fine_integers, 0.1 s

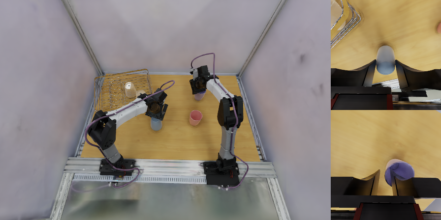R 501 -180 92, 50 20 -84, 39 -92 1, 33. L 283 83 108, 35 -13 -93, -32 -95 1, 61. Camera -170 16 945, 52 1 -86, 3 -100 0
50106,-17989,9230,-28642,-5767,-8323,3300,28290,8341,10756,29757,-4825,5793,6094

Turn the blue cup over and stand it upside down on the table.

50695,-17888,9403,-28535,-5627,-8753,0,28299,8485,9654,29858,-4747,5663,7269
